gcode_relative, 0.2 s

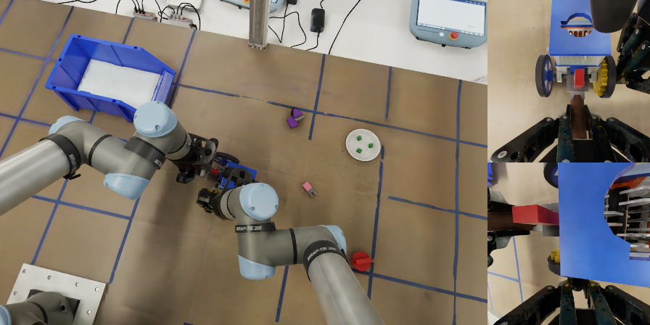R 390 6 57, 2 44 -90, -6 -89 -44, 19. L 482 62 105, -1 -15 -99, -100 4 0, 23. Camera 256 -122 972, 30 7 -95, 22 -98 0

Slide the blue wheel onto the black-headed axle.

T1 G91 G1 X0.5 Y-0.2 Z-0.1 A0.0 B0.0 C0.0 S0.0
T2 G91 G1 X0.0 Y0.0 Z0.0 A0.0 B0.0 C0.0 S0.3
